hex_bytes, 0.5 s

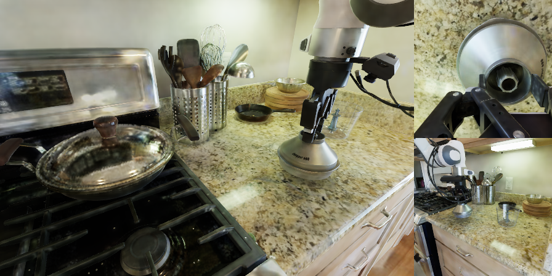R 242 210 423, 0 100 0, -69 0 -72, 57. Camera 323, 0 46 89, 100 1 0

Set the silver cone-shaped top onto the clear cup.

7B12DF437800800800D03
